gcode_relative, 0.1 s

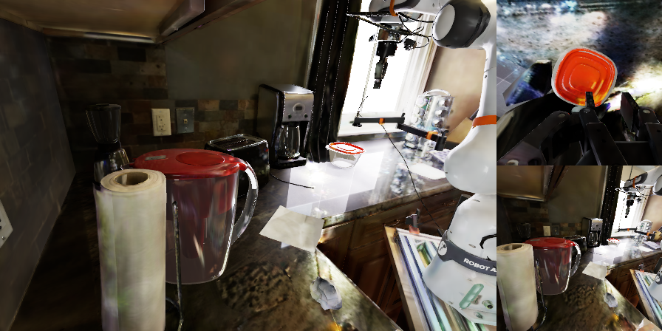R 595 208 388, 0 0 -100, -97 26 0, 32. Camera -614 356 425, 88 30 -37, 35 -94 5

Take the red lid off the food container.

G91 G1 X3.9 Y-0.2 Z-13.4 A-1.2 B0.5 C-0.9 S32.5
